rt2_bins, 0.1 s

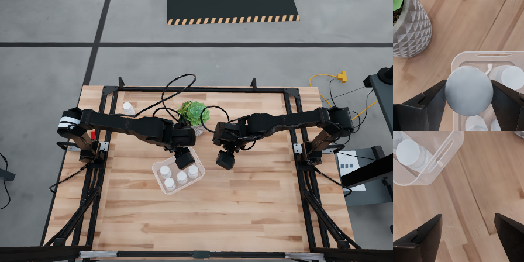R -9 -85 137, -2 36 -93, 92 -36 -16, 47. L -1 73 161, 19 -33 -93, -88 -48 -1, 37. Camera -339 25 1046, 42 -1 -91, 1 -100 1

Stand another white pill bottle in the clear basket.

0 128 128 128 128 128 128 107 127 127 128 128 128 128 172
